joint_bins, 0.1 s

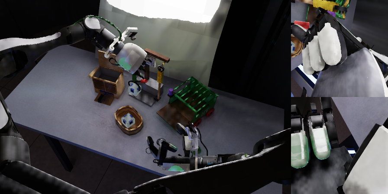R joints -67 -59 65 -68 73 -157, 303 -90 138, 70 69 -17, 71 -69 13, 90, tips 27 131 77, 29 17 88, 26 77 6, 42 73 -5, 58 70 -17. L joints 2 -68 88 120 -65 -1, 495 114 180, 10 8 -99, -16 -98 -10, 25, tips 19 -94 72, 21 -47 86, 10 -74 11, 26 -74 1, 43 -74 -10. Camera -126 -221 880, 57 27 -77, 41 -91 0

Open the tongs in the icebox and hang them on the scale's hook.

139 120 130 128 122 133 255 128 128 128 128 128 128 128 128 128 128 128 128 128 128 128 118 132 126 135 120 119 0 128 128 128 128 128 128 128 128 128 128 128 128 128 128 128
